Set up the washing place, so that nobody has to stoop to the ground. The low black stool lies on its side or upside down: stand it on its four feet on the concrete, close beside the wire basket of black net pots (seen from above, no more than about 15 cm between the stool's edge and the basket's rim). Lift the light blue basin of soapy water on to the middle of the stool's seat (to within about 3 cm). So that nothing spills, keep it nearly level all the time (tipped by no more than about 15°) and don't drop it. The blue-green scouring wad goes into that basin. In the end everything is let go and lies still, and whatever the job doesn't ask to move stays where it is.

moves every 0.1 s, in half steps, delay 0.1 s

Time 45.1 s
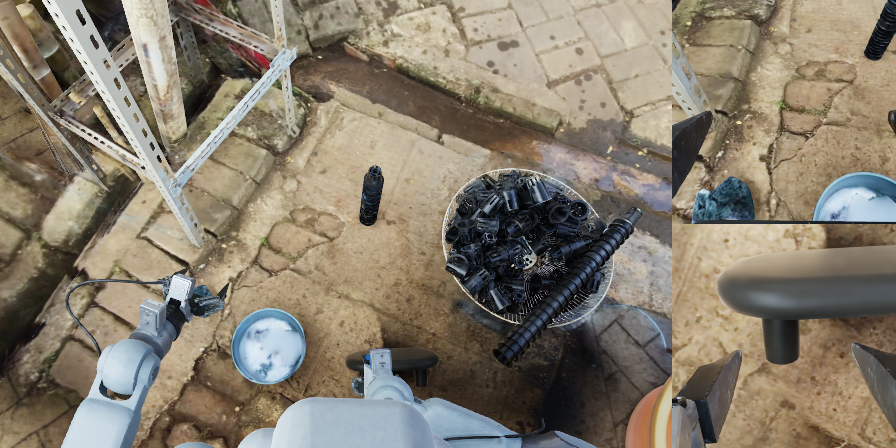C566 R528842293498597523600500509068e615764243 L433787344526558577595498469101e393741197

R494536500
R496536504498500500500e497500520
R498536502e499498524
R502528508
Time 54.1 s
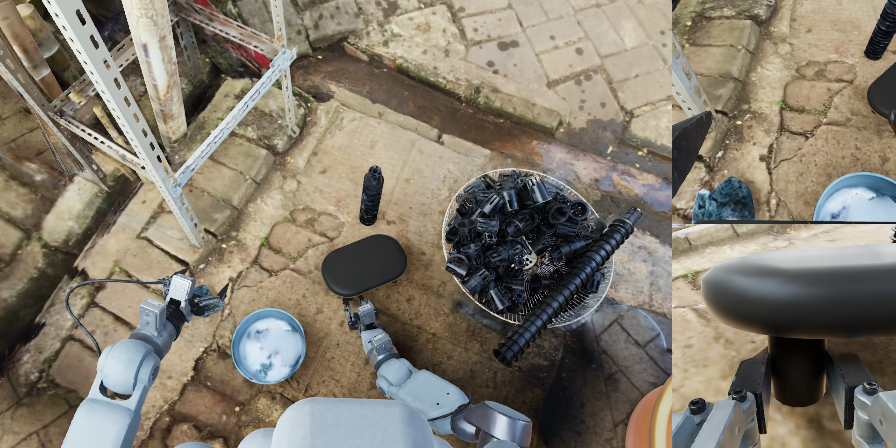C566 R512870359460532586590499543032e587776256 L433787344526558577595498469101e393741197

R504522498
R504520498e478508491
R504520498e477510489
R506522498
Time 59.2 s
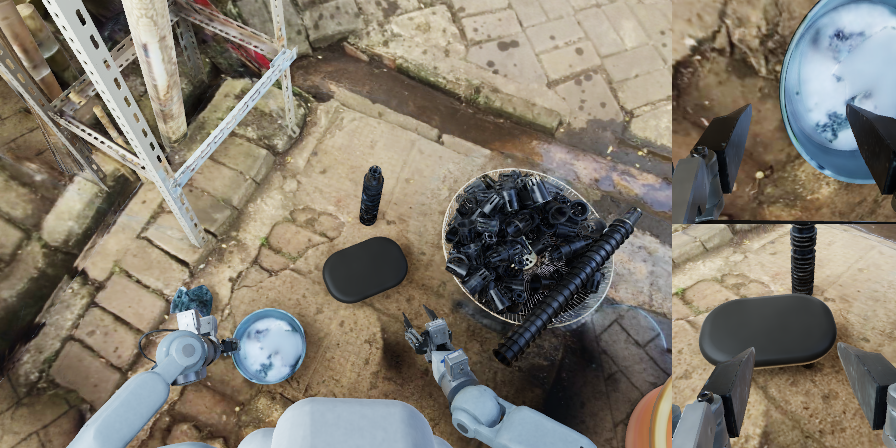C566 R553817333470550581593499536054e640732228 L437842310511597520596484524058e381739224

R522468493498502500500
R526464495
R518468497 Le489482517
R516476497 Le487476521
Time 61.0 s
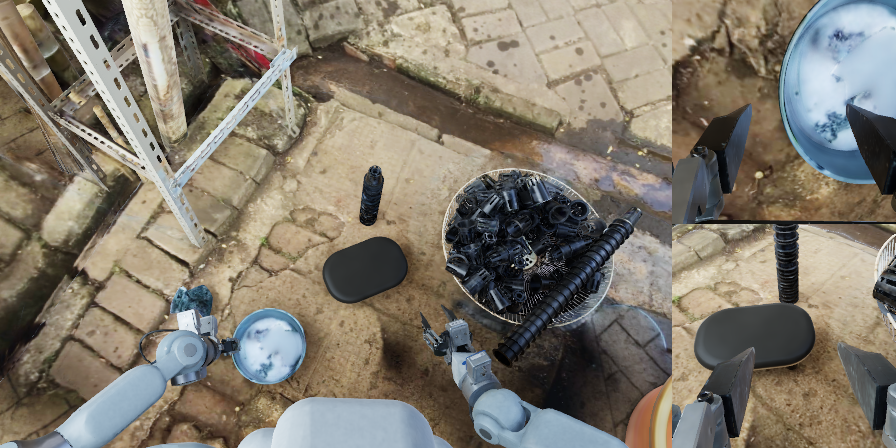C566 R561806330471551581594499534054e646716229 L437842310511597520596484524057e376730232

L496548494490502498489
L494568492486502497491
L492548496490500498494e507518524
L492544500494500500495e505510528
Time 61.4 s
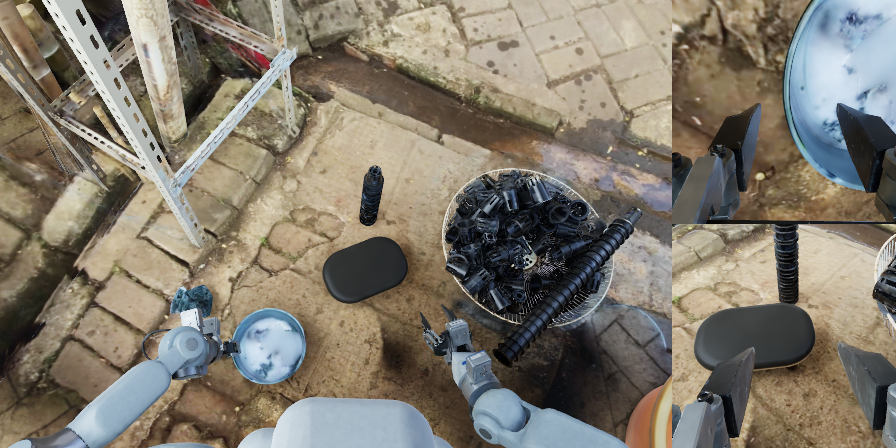C566 R561806330471551581594499534054e646716229 L437852309514598513596483524046e379736233

L498550504496502500500
L500540498
L500534500
L502536506e507512520
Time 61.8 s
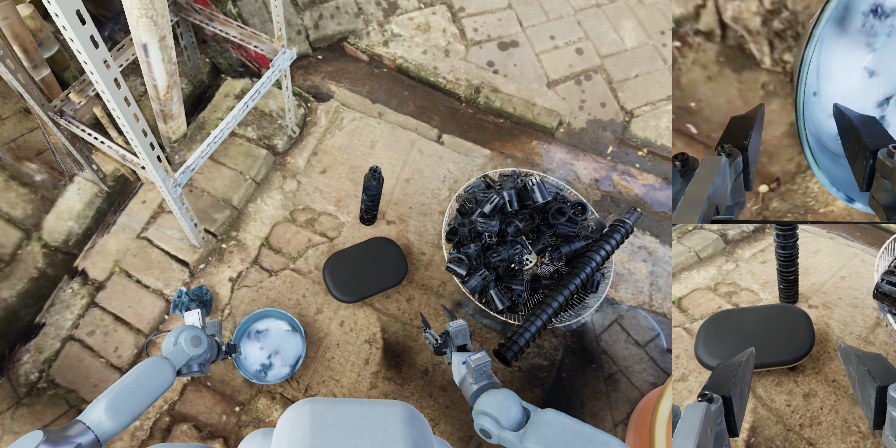C566 R561806330471551581594499534054e646716229 L437859309514598511596484524042e381740237

L506536500e505508524
L500530502
L500524504
L502520500
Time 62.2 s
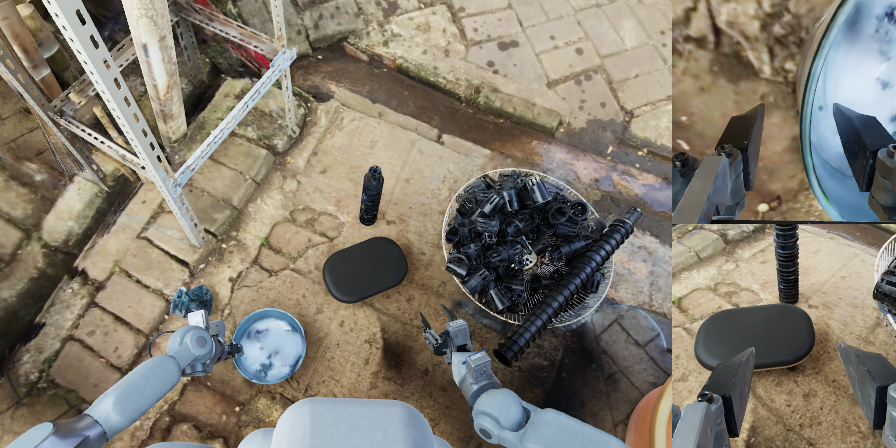C566 R561806330471551581594499534054e646716229 L437866310514598511596484524042e382742240

L500518502e501500518
L502516502e501498520
L500510500
L500510500
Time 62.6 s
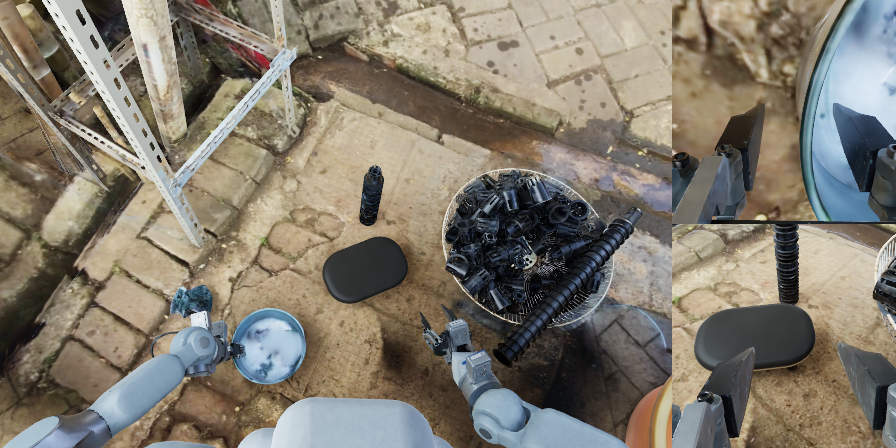C566 R561806330471551581594499534054e646716229 L438869310514598511596484524042e383743242

L502514502
L502512502
L500506500e499494514
Le497492514
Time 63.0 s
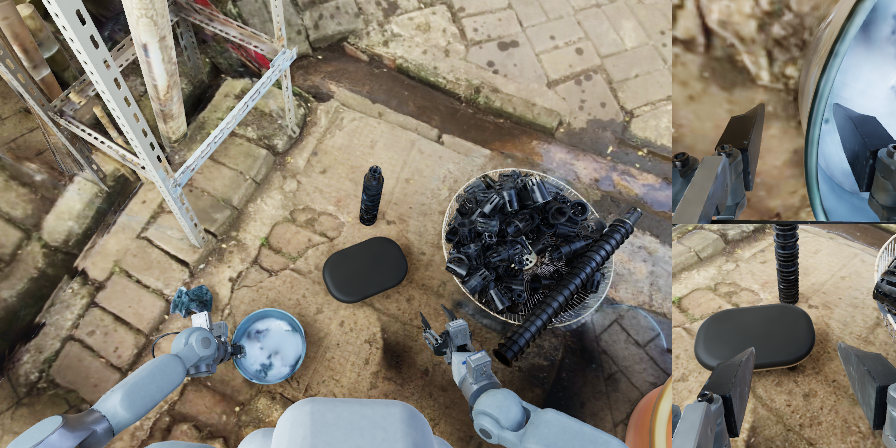C566 R561806330471551581594499534054e646716229 L438871310514598510596484524042e383744243

hold
hold
hold
L500500500500500500460
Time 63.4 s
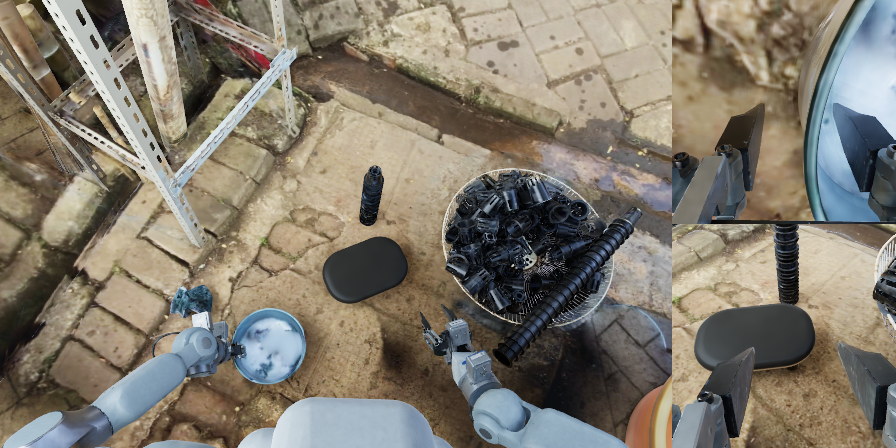C566 R561806330471551581594499534054e646716229 L438871310514598511596484524042e383743244

L500500500500500500460
L500500500500500500470
L500500500500500500490
hold
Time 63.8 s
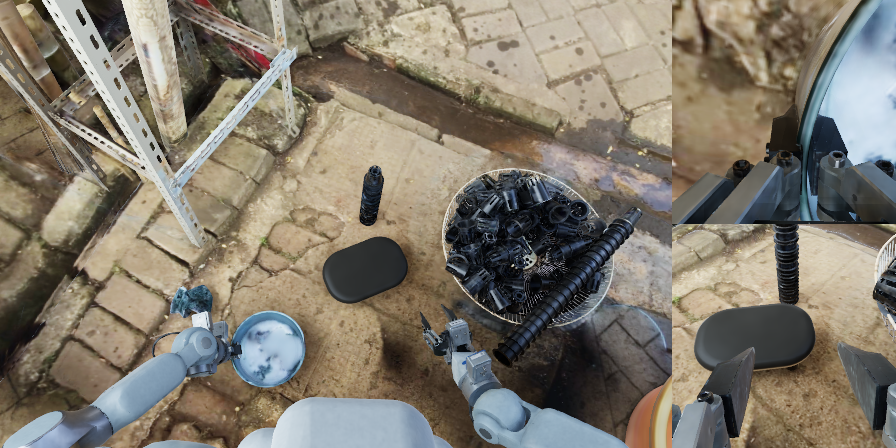C566 R561806330471551581594499534054e646716229 L438871310514598511596484524003e383743244

hold
hold
L498488500
L498476500
L504442504
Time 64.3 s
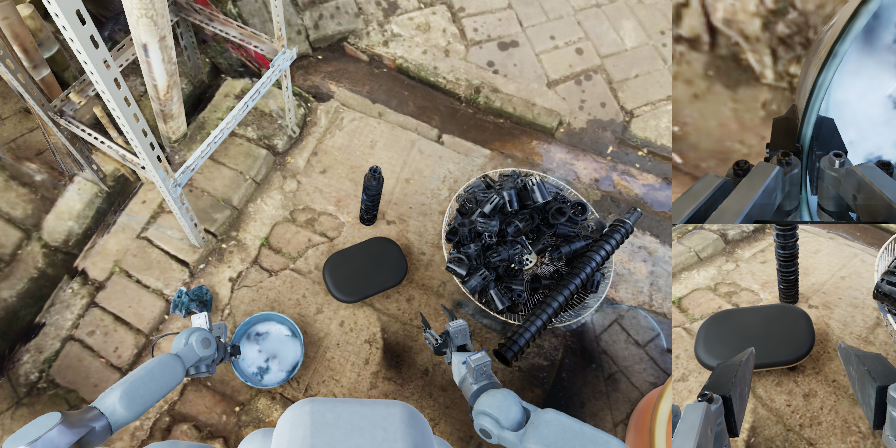C566 R561806330471551581594499534054e646716229 L437870309513599510596485524003e382741244

L514416509
L519404515
L521404515
L533414524
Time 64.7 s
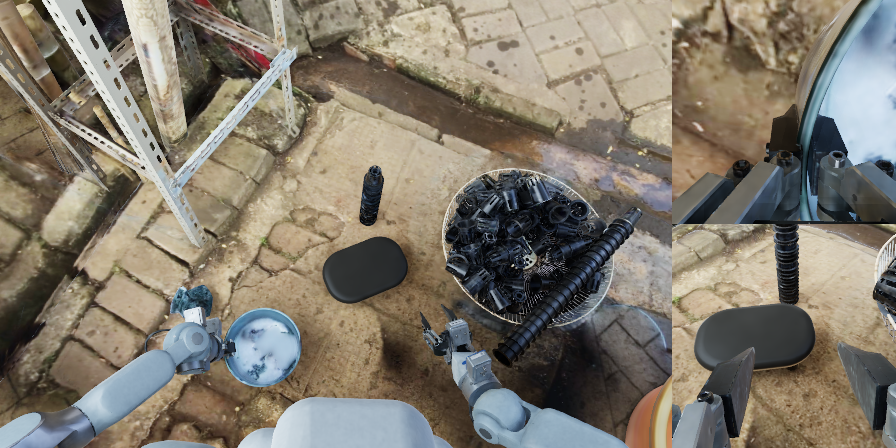C566 R561806330471551581594499534054e646716229 L436856309512599509596486525003e378734244

L542424536
L556444547
L563460555e518528539
L550474542e514518535
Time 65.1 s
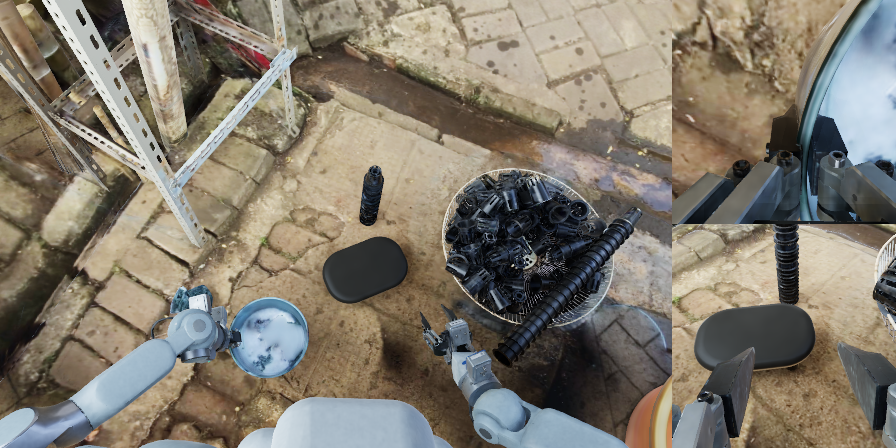C566 R561806330471551581594499534054e646716229 L443844314512599509596486524003e378733246

L544486542
L550494546
L566492551
L561492555
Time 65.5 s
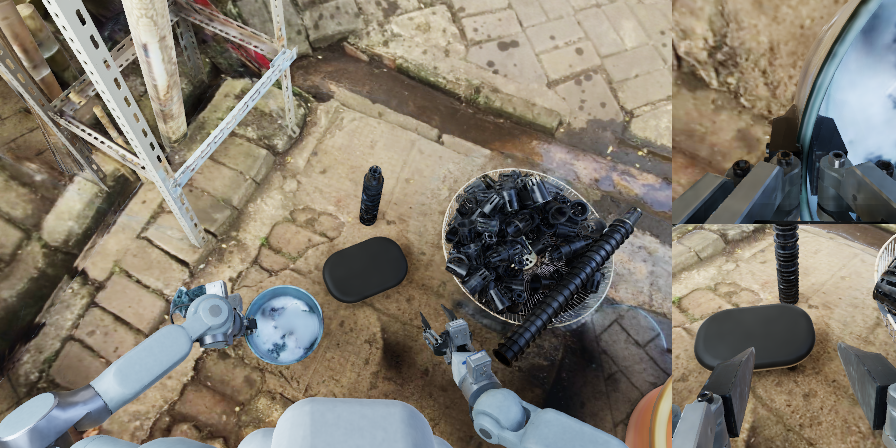C566 R561806330471551581594499534054e646716229 L450843321512599509596486524003e381738252

L557494555
L561494553e537526556
L563494553e537520558
L559494557
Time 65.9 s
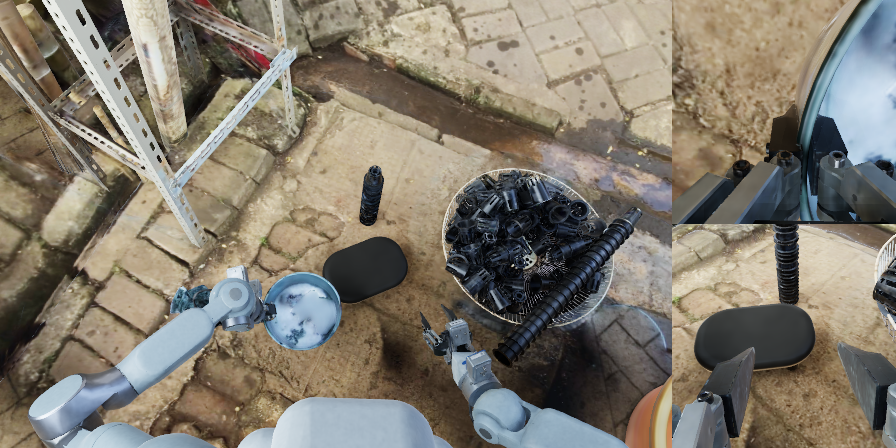C566 R561806330471551581594499534054e646716229 L463843331513599510596485524003e390747262

L559494555
L561494553
L559494553
L561492553e543504560
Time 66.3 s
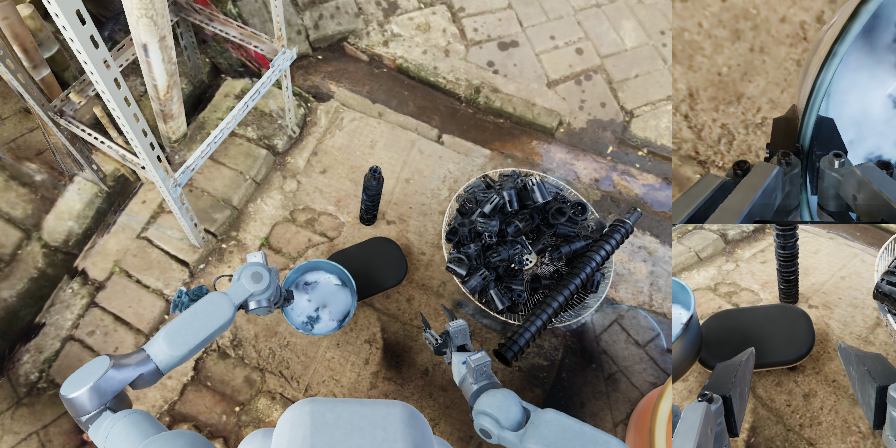C566 R561806330471551581594499534054e646716229 L473844340513599510596485524003e399752272

L559492555e543496562
L559492559
L559492555
L561494553
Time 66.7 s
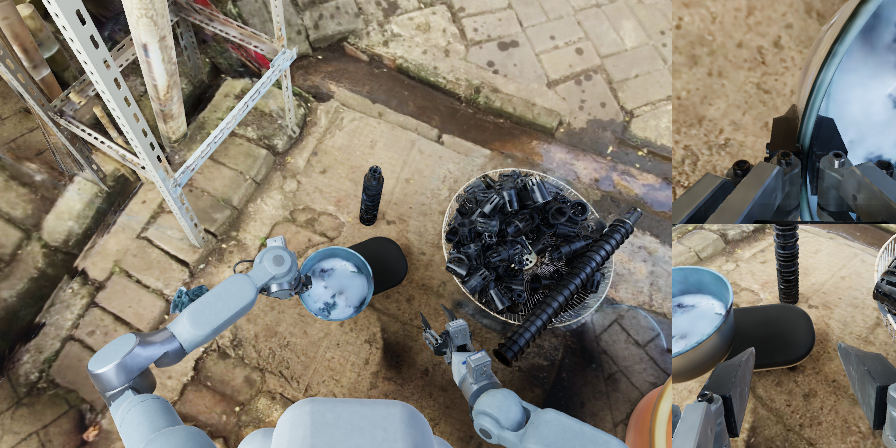C566 R561806330471551581594499534054e646716229 L484844349513599510596485524003e408753282

L559494553e553492556
L559492553e551486556
L551490552
L544492542
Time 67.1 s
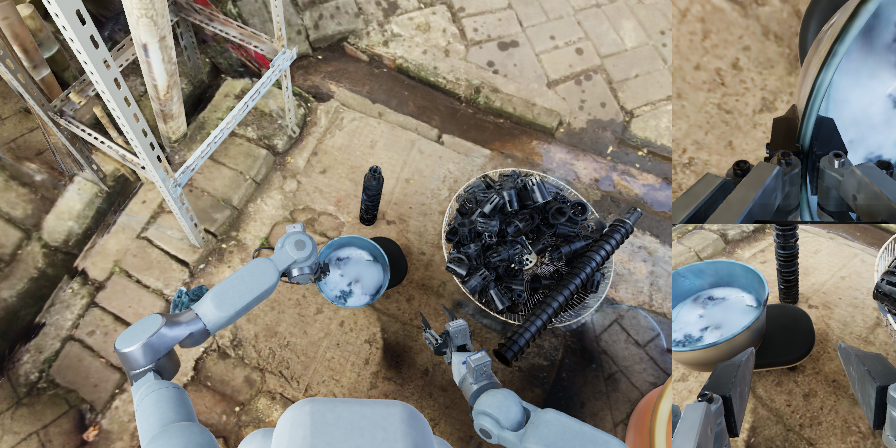C566 R561806330471551581594499534054e646716229 L494844358513599510596485523003e418753291

L538492534
L533492528e525484531
L527490527e519480529
L523488523
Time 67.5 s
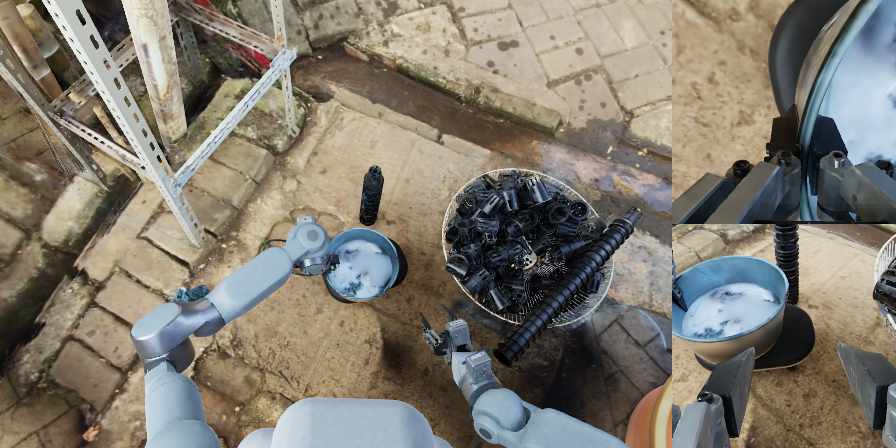C566 R561806330471551581594499534054e646716229 L499845363513599510596485524003e424752296

L523490519
L525490517
L525490519
L525488519e513482521
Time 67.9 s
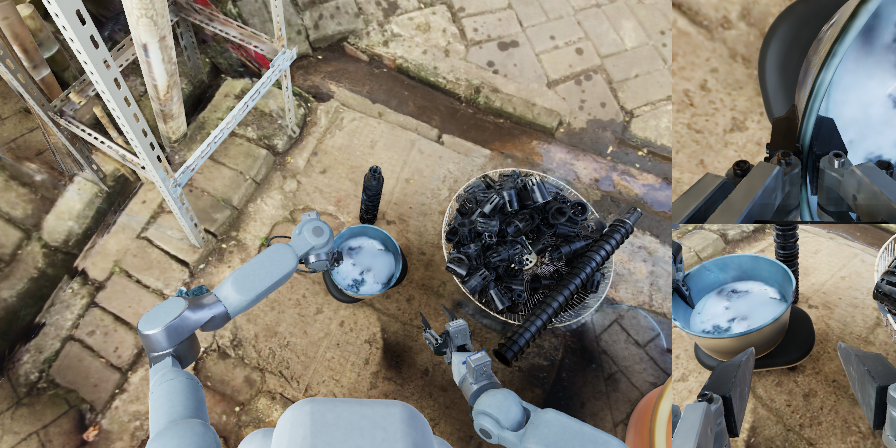C566 R561806330471551581594499534054e646716229 L502845365512599510596486524003e427751299

L523488517e509480522
L515488513
L512488509
L512488507
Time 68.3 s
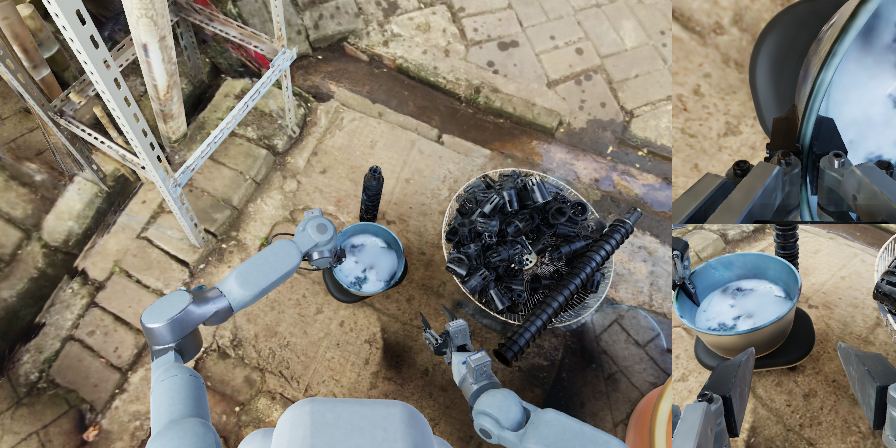C566 R561806330471551581594499534054e646716229 L503845367512599510596486524003e428749301

L512488507
L512488507
L512488507
L510490506
L508494504
L506496502
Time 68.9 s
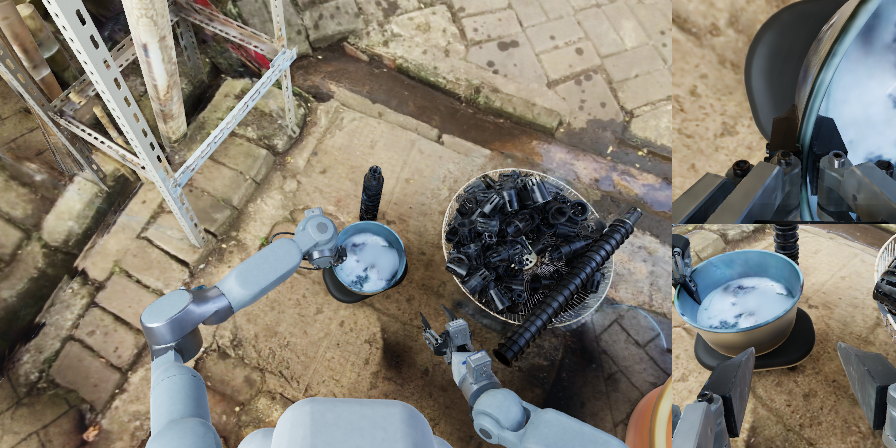C566 R561806330471551581594499534054e646716229 L504844367513599510596485524003e428749301

L504496502
L504496502
L504500504
L504502504
L504508506
L502512506
L500510504
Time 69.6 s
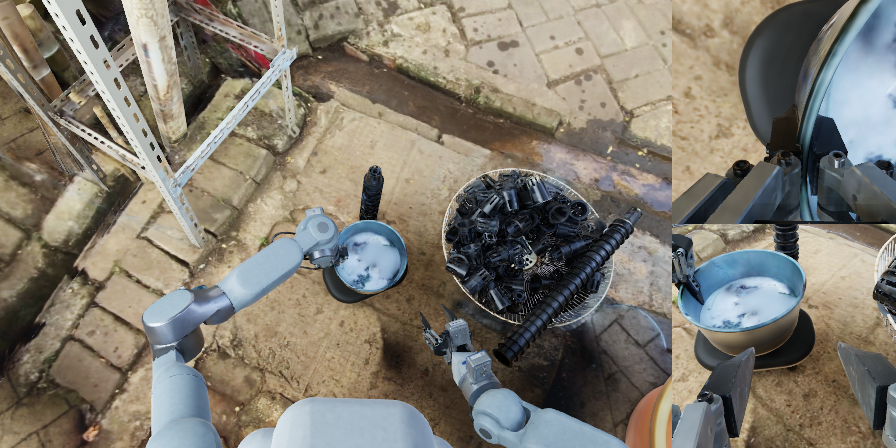C566 R561806330471551581594499534054e646716229 L505845368514598511596484524003e429748301

L498512502e504488510
L500516502e507488512
L498512504
L496512506
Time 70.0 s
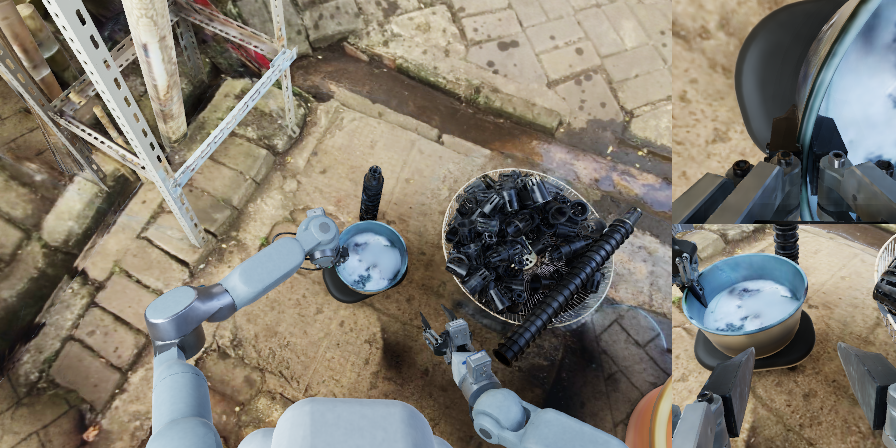C566 R561806330471551581594499534054e646716229 L505847369514598510596484524003e430747303

L500514506
L500512504
L500514502
L498516500e506492510
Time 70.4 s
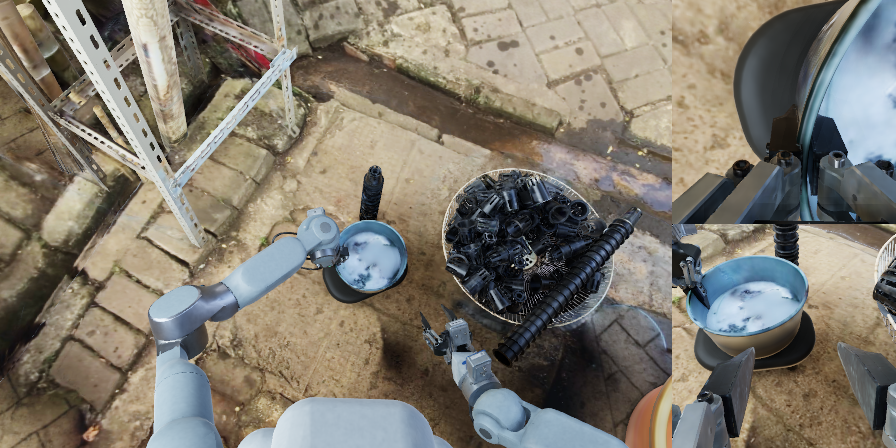C566 R561806330471551581594499534054e646716229 L506849370514598511596484524003e431747303

L498518498e506490510
L496516500
L496512504
L498512502
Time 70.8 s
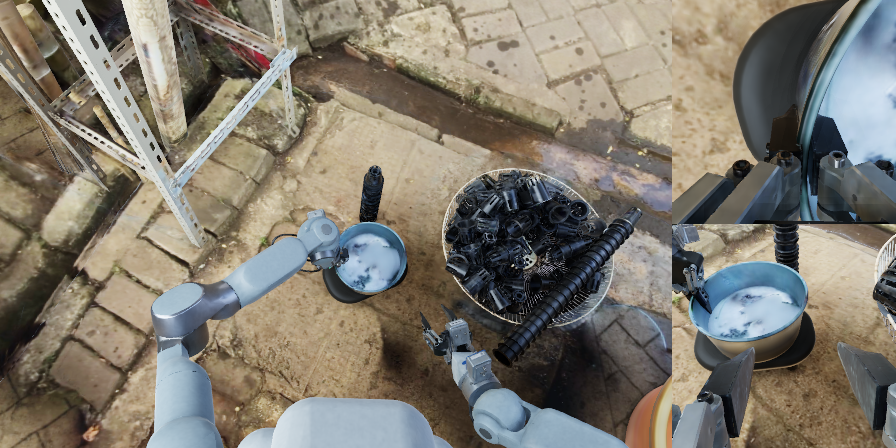C566 R561806330471551581594499534054e646716229 L506852370514598510596484524003e432747304

L498512500
L498510498
L498508496498500502539
L500500500500500500539
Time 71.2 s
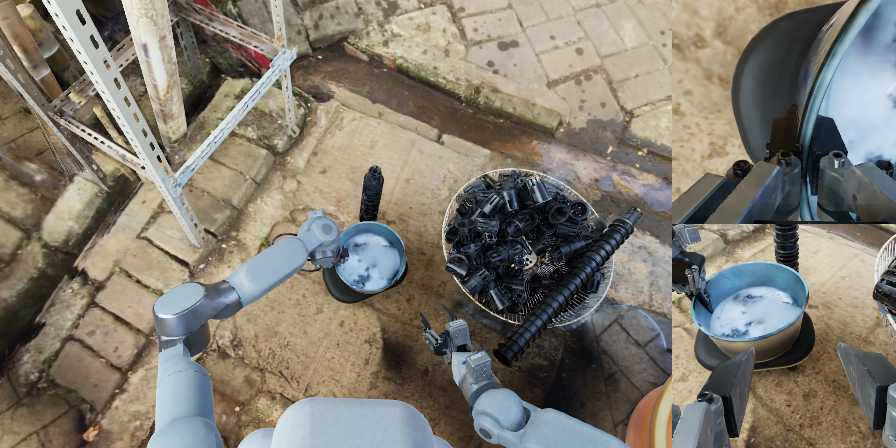C566 R561806330471551581594499534054e646716229 L506852370514598511596484524003e433747304

L500500500500500500531
L494504498500500502512
L490510494
L490510494
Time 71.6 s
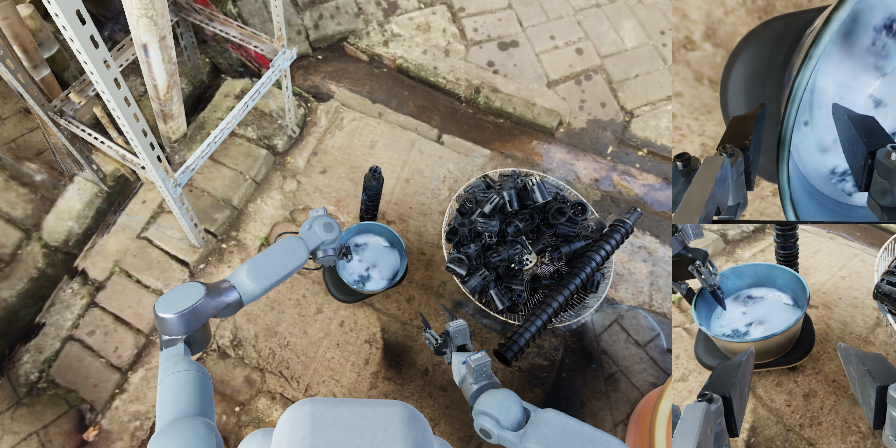C566 R561806330471551581594499534054e646716229 L508851371516598511595482524041e433746305

L490510494
L490510494
L488512493
L488512493
L490510494
L490510494
L486498493
L486486493
L480456493
L478430495
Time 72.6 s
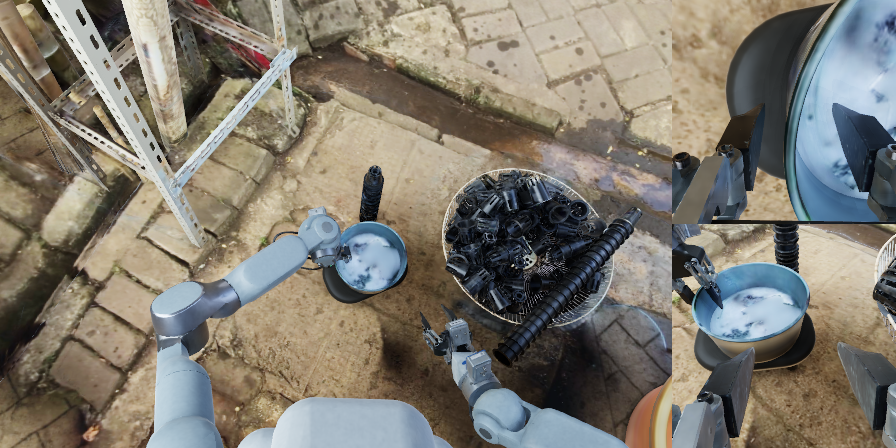C566 R561806330471551581594499534054e646716229 L506848370515598511596483524042e431745305

L472422495500502500500
L472426491500506500500
L451452488502516502500
L441472487504522502500
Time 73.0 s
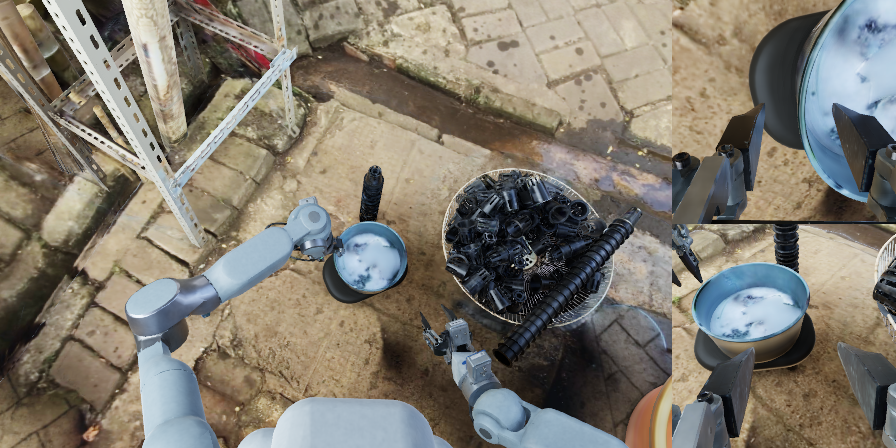C566 R561806330471551581594499534054e646716229 L501833370516598511596482520042e422740304

L427498481504526504509
L425512480504532504509
L441516481500524504507e458466492
L439518483500522504507e460460494
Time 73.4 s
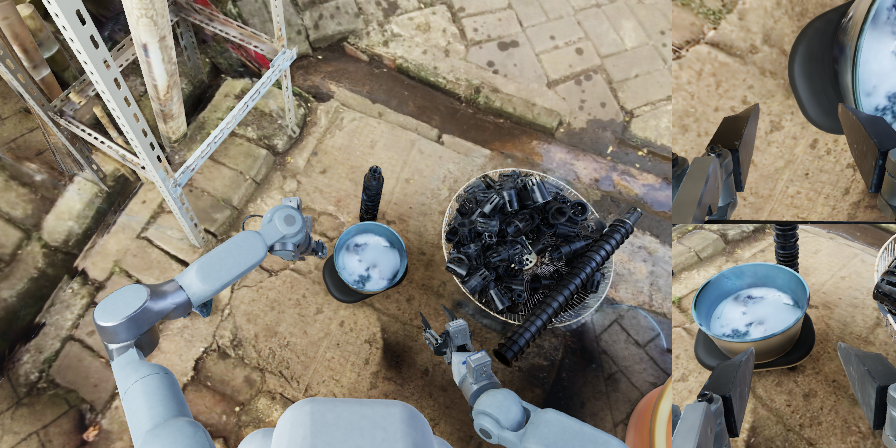C566 R561806330471551581594499534054e646716229 L489831367517598511598482501049e411735300

L431518483504530504506
L429520483502522506500
L433518481500522506506
L431516481502530504505
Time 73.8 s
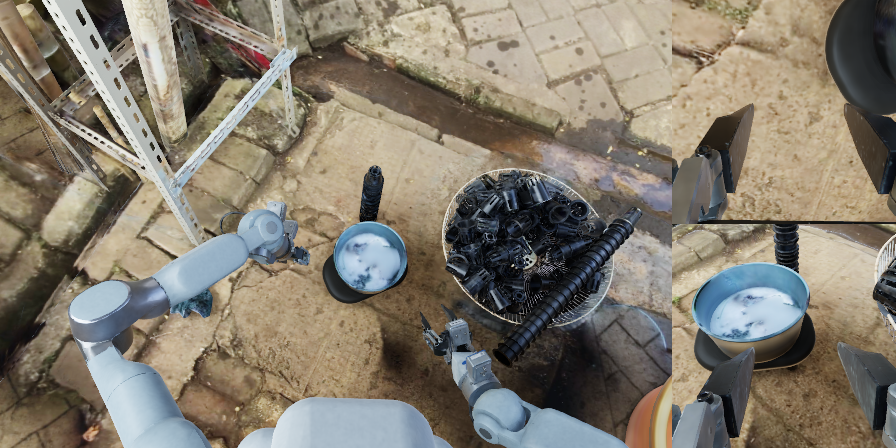C566 R561806330471551581594499534054e646716229 L478833365518598510598483487055e404727299

L423518486502522508500
L425520484502522508506
L429518479504530504506
L429518483502522506500
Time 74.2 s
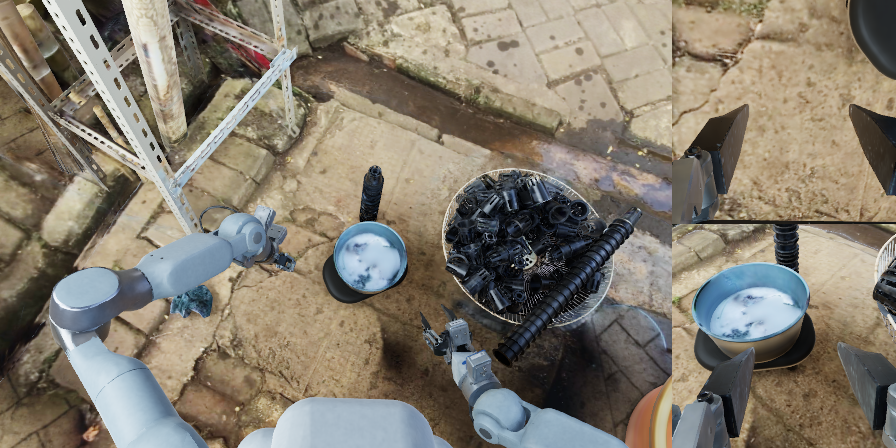C566 R561806330471551581594499534054e646716229 L467835363520598510592485465063e400713301

L431518481500520506506e488466497
L431518481502528504505e490462496
L427516487502522506500
L427518485502520504507
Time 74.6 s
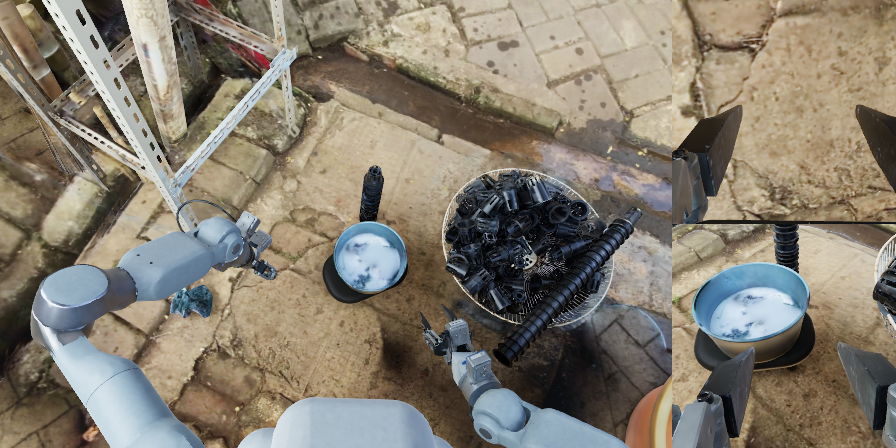C566 R561806330471551581594499534054e646716229 L455838360520598508585487448069e396706300

L427518483504526502506
L427518483502520504500e498470502
L431518485502522506506e504468506
L425516486502528506505
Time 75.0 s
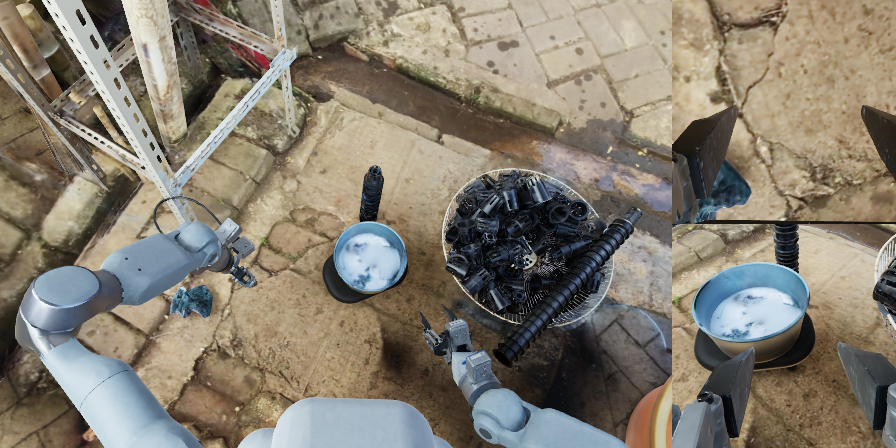C566 R561806330471551581594499534054e646716229 L444840358521598507574489434076e394702298

L429516485502520504500
L427516485502520504506
L425516484504528504506
L429516487502520506500
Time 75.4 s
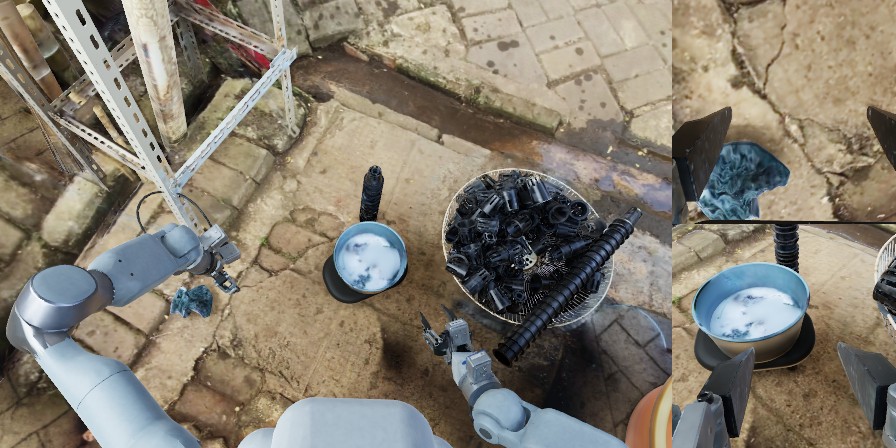C566 R561806330471551581594499534054e646716229 L432842356521598506560492421082e393699298

L429516485502520506506
L427516485504528504505
L429516483502520504500
L427516483502520504507
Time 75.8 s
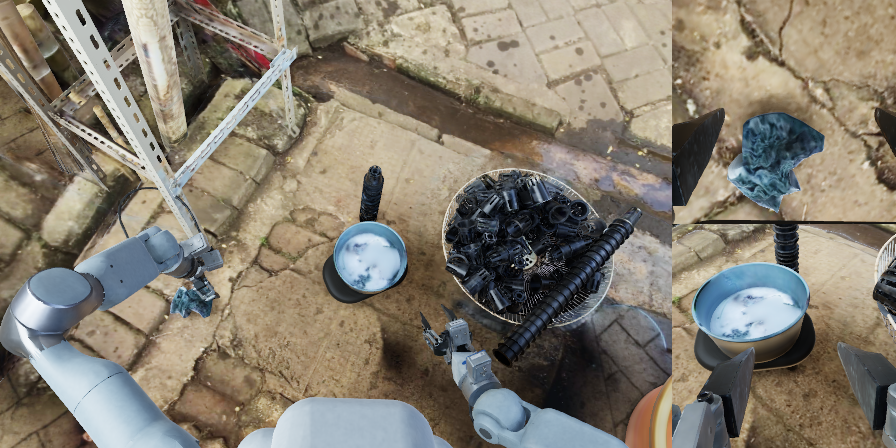C566 R561806330471551581594499534054e646716229 L420844354521598505545495411089e392698296

L431516483502526504506
L429518481500520504500
L441516483500516504505e489516486
L447514486502516504505e487514485
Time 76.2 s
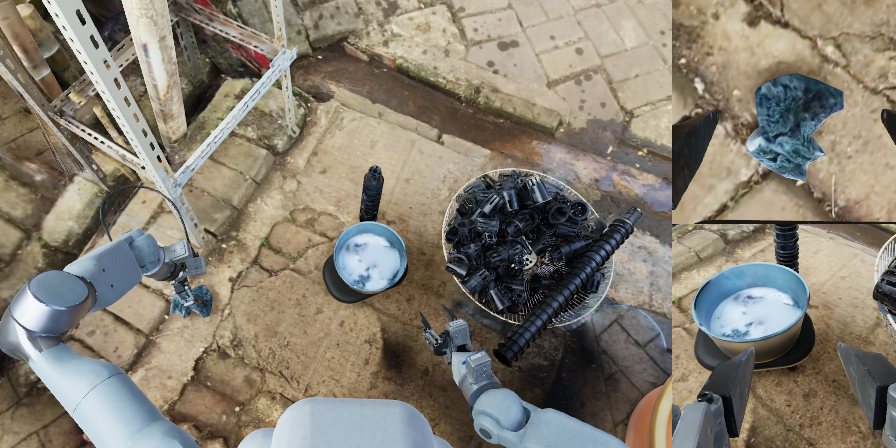C566 R561806330471551581594499534054e646716229 L410846352521598503530497405095e391699295

L457512488502512502500
L465510490502510502500
L467510490500508502500
L469512487498506502500
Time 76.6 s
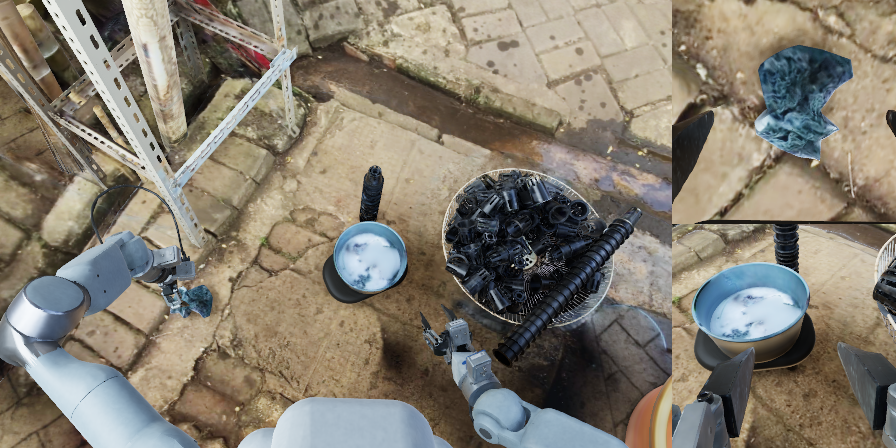C566 R561806330471551581594499534054e646716229 L404847351521598504521499402100e390701293

L471510489500506504500
L475510489500506504500
L475508489500506502500
L476508491
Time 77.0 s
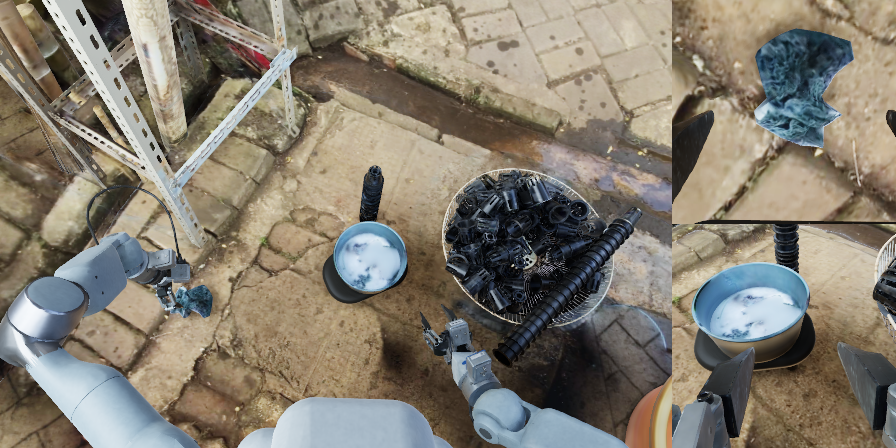C566 R561806330471551581594499534054e646716229 L401848350520598503516500401100e390701293

L479508489
L486508491
L488506491
L490506490
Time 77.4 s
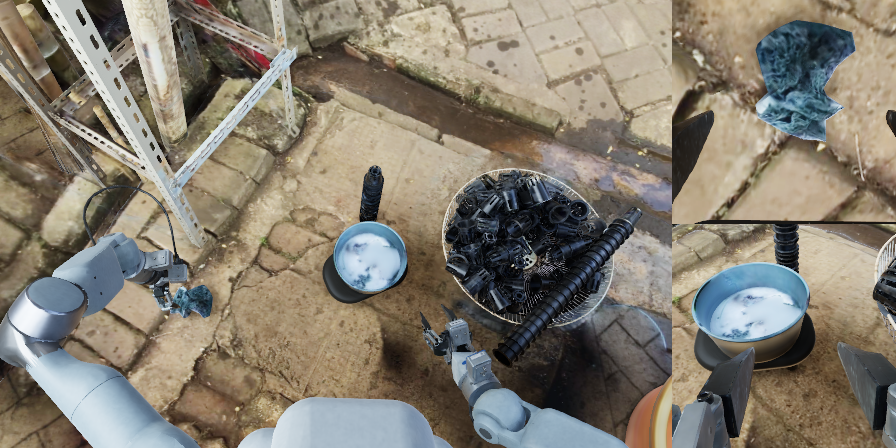C566 R561806330471551581594499534054e646716229 L399848350520598503516500401100e389702293

L490506490
L490506492
L490506492
L490506490
L492506490
L492506490
L490506492
L490506492
L490506492
L490506490
L490506490
L490506492
L490506492
L492506490
L492506490
L492506492
L490506492
L490506492
L490506492
L490506492
L492504494
